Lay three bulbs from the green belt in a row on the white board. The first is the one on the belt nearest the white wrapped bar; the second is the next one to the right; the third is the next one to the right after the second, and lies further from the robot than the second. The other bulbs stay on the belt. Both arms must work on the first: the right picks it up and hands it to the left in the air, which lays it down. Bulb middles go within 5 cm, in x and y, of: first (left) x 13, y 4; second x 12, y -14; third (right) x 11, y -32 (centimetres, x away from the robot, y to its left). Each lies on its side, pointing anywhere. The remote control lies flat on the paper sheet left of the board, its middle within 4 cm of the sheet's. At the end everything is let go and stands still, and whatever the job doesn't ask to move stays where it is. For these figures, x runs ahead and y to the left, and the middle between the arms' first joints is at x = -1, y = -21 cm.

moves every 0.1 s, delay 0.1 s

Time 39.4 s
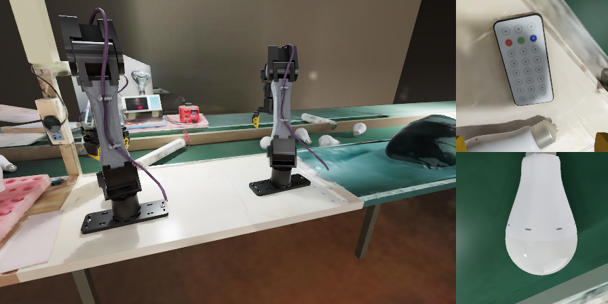C522 R550569505502600498596498472093 L404569416497600495542506591070

L500499502
hold
hold
hold
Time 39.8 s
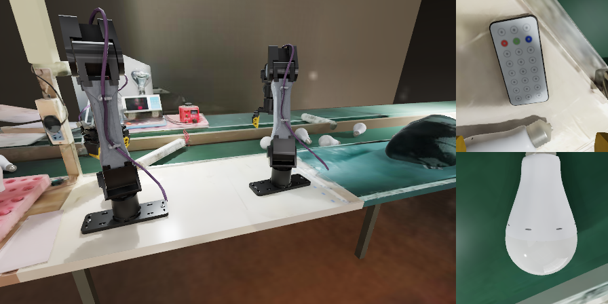C522 R550569505502600498596498472093 L404569416498600496541505591070

R501511499 L499511499500499500495
R501523497 L500523498500499500495
R501534496 L500537496500499500494
R500540499 L502548493
R501533505505501500500 L500543496
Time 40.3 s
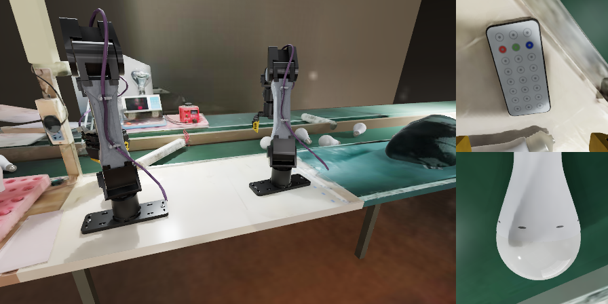C522 R550575501501600494596497472093 L404575416498600496540505592063

R501532509506501499500 L499534500
R501532509505501499500 L498528502
R501532508504501500500 L499523501
R501533505 L500519499
